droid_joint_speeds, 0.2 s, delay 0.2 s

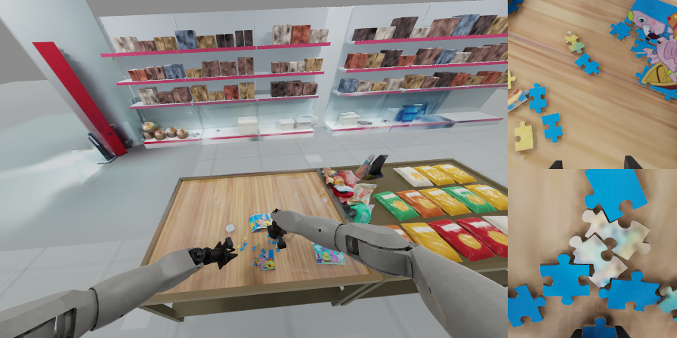R joints -52 -17 93 50 62 44 40, 599 -57 15, 0 0 -100, -13 99 0, 15. L joints 40 55 -89 -85 45 -3 18, 493 179 90, 32 -70 -64, -91 -42 1, 29. Torso joints -208. Base. Camera 154 60 926, 77 -1 -64, -4 -100 -4

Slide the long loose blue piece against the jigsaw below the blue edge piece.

[0.09, 0.13, -0.14, 0.05, -0.27, -0.34, 0.44, 1.00, 0.00, 0.00, 0.00, 0.00, 0.00, 0.00, 0.00, 0.67, 0.000, 0.000, 0.000, 0.00]
